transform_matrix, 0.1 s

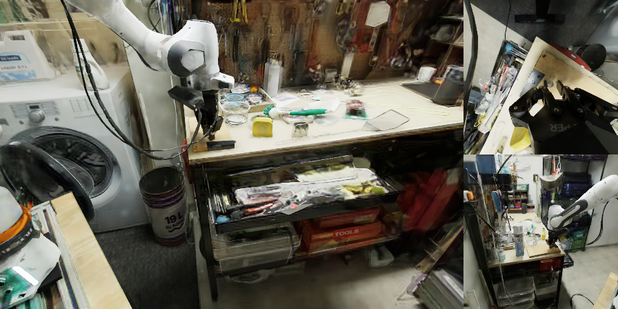R 573 -4 30, 0 2 -100, 3 100 2, 31. Camera 164 -584 413, 55 62 -55, 74 -67 -2
matrix: -1.000 0.026 -0.002 0.573 0.026 0.999 0.019 -0.004 0.003 0.019 -1.000 0.030; gripper: 0.031

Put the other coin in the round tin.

matrix: -1.000 0.018 -0.004 0.573 0.018 1.000 -0.002 -0.007 0.004 -0.002 -1.000 0.023; gripper: 0.030
